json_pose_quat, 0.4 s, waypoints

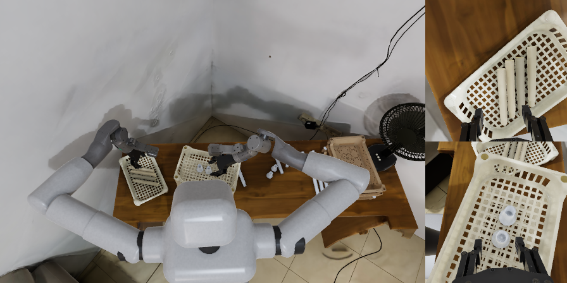R 323 -21 217, -6 69 -72, 99 10 2, 48. L 408 314 121, -3 -17 -98, -98 19 0, 55. Camera -84 2 1246, 46 -3 -89, -3 -100 1
{"right": {"position": [0.323, -0.021, 0.217], "rotation": [0.270, -0.621, -0.691, -0.254], "gripper": 0.048}, "left": {"position": [0.408, 0.314, 0.121], "rotation": [0.067, 0.633, -0.769, 0.056], "gripper": 0.055}}

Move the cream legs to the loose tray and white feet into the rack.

{"right": {"position": [0.322, -0.111, 0.276], "rotation": [0.217, -0.546, -0.784, -0.200]}, "left": {"gripper": 0.056}}
